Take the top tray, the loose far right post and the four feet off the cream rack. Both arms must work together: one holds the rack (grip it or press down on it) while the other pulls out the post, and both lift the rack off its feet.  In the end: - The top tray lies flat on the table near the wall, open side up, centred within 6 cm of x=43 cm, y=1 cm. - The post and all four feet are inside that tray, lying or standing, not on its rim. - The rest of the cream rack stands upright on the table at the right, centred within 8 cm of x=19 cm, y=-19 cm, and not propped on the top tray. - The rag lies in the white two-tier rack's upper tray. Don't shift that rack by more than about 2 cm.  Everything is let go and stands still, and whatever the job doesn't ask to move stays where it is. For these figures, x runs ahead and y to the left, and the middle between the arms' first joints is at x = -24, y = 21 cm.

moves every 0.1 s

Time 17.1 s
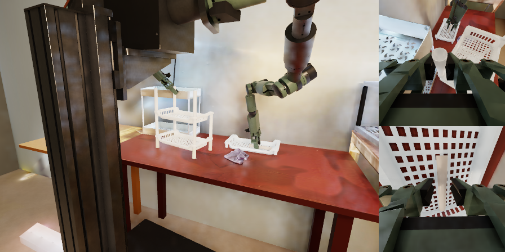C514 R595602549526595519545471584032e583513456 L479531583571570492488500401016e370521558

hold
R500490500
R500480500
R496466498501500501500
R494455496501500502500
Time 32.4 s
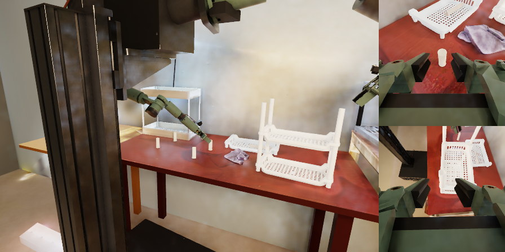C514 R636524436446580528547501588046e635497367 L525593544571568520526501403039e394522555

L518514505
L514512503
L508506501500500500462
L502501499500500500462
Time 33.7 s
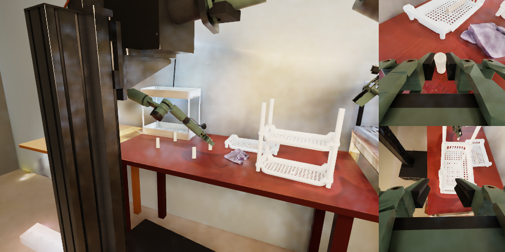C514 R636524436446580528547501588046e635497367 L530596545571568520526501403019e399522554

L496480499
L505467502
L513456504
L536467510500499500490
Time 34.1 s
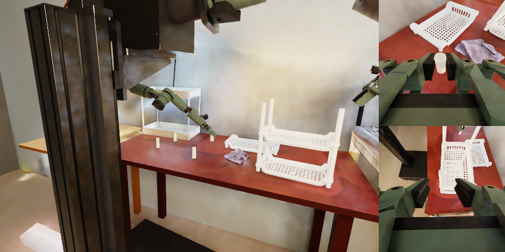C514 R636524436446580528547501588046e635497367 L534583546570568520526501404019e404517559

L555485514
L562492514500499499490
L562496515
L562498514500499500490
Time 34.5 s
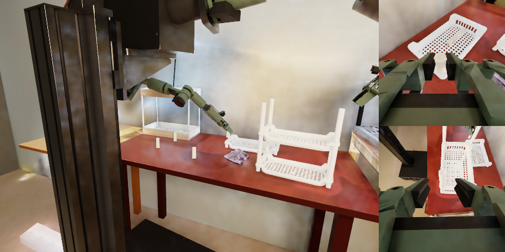C514 R636524436446580528547501588046e635497367 L559581554570568522529501404019e426510555

L563497515
L555509511500499499490
L545522510e549489453
L525526501
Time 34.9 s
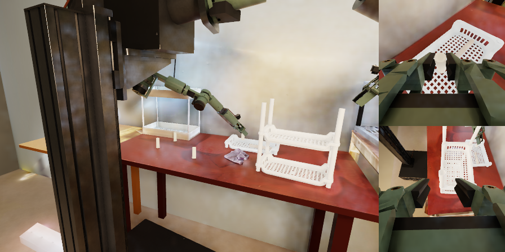C514 R636524436446580528547501588046e635497367 L579587559570568523530501405019e446504541

L505528502
L501523496
L500516497
L501507497
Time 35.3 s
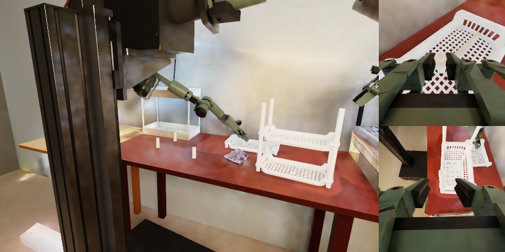C514 R636524436446580528547501588046e635497367 L580595559570568523530501405019e451505532

hold
hold
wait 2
L500500500500500500516
L500501500500500500516
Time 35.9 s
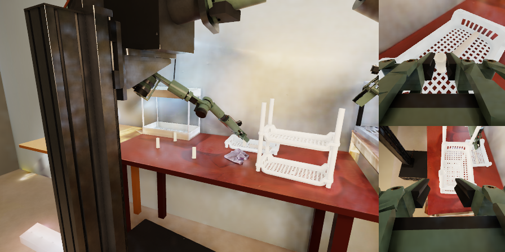C514 R636524436446580528547501588046e635497367 L580596559570568523530501405024e451505531

L500500500500500500515
L500500500500500500506
hold
hold
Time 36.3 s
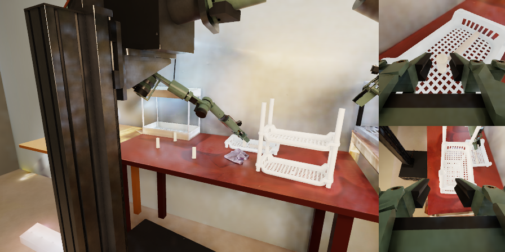C514 R636524436446580528547501588046e635497367 L580596559570568523530501405033e450505532

hold
L496491499
L492481497
L482469494
L473461494
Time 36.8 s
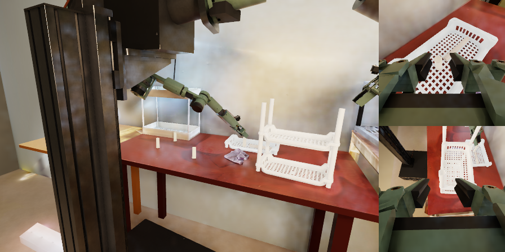C514 R636524436446580528547501588046e635497367 L575585555570568522529501404033e442506544

L463469482500501500514
L449484482500500501514e457512529
L444495474500500501510
L445502474
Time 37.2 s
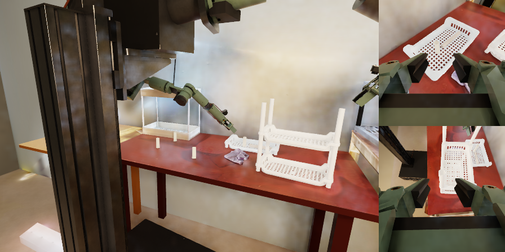C514 R636524436446580528547501588046e635497367 L555578545570568522529501404045e424511555

L444504473
L444504471500501500500
L445504469
L444504471
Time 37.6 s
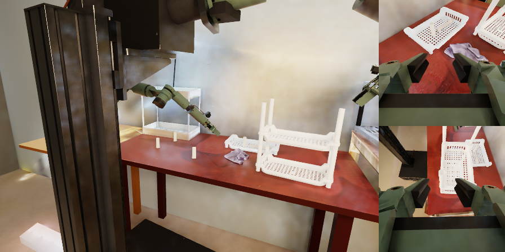C514 R636524436446580528547501588046e635497367 L532579532571568521528501404045e405520554

L445505470500501501500
L445504470
L444504471e452517482
L444504470500501500500e450515479
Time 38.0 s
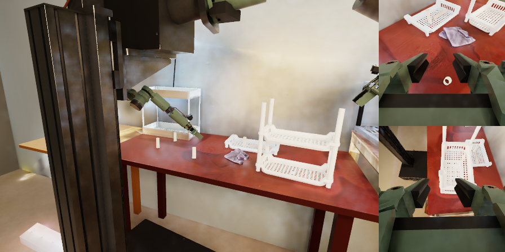C514 R636524436446580528547501588046e635497367 L508579519571568520527501404045e387527549

L451509471
L456513474
L480518486
L500522496
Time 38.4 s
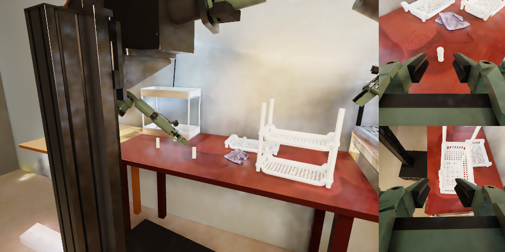C514 R636524436446580528547501588046e635497367 L495586511570568520526501404045e375530543

L505512500
L502502499
hold
hold
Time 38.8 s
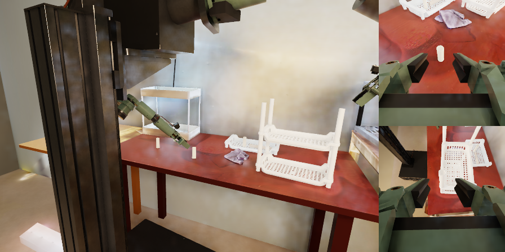C514 R636524436446580528547501588046e635497367 L496588512570568520526501404045e376530543

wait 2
L508506504500501500494
L516512507499501500494
L520515508500500500495
L521516506
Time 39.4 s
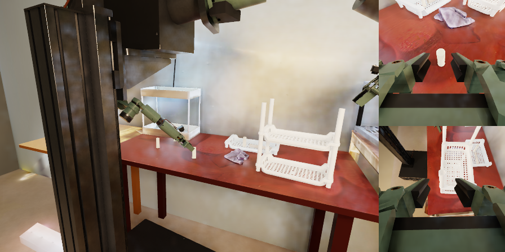C514 R636524436446580528547501588046e635497367 L502593514571568519525501403038e380530543

L518514504
L514512504
L507506502499500500462
L502501501499500500462
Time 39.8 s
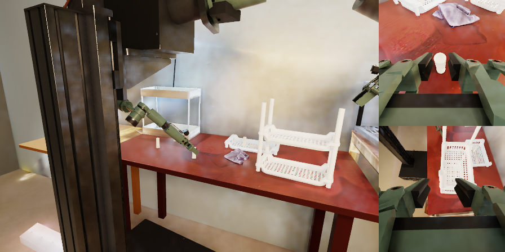C514 R636524436446580528547501588046e635497367 L507597515571568519525501403023e384530543

L500500500500500500474
L501500500500500500482
L500500500500500500482
L500500500500500500482
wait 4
L498490500
L496481499
